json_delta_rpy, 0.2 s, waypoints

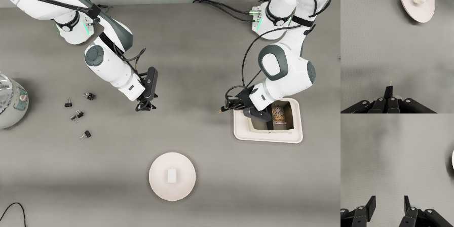R 465 -68 149, 5 42 -91, 99 -13 0, 51. L 495 228 138, 3 -61 -79, -2 -79 61, 2. Camera 835 42 1035, -34 -4 -94, -1 100 -4

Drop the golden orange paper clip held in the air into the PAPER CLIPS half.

{"right": {"position": {"x": 6.5, "y": -21.2, "z": 6.6}, "rotation": {"roll": -2.7, "pitch": 0.2, "yaw": -2.6}}, "left": {"position": {"x": -21.2, "y": 48.9, "z": 6.3}, "rotation": {"roll": 4.6, "pitch": 2.3, "yaw": 0.2}, "grip": 0.00}}
